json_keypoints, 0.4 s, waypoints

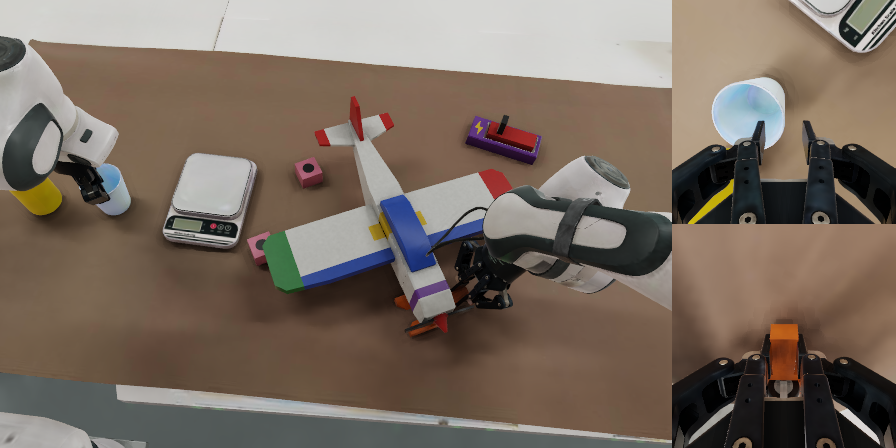R 344 -202 20, -18 36 -92, -90 -44 0, 23. L 449 464 109, 10 7 -99, -83 -54 -12, 36. Camera -4 8 856, 49 3 -87, 9 -100 2
{"right": {"points": [366.0, -244.8, 129.8, 363.4, -192.4, 19.8, 325.1, -211.2, 20.0]}, "left": {"points": [437.0, 456.1, 228.4, 425.1, 449.2, 106.0, 472.1, 479.7, 112.6]}}

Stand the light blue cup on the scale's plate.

{"right": {"points": [360.8, -243.3, 127.0, 372.7, -186.1, 16.4, 309.3, -216.5, 16.3]}, "left": {"points": [437.1, 456.2, 228.4, 425.5, 449.5, 105.9, 471.8, 479.5, 112.5]}}
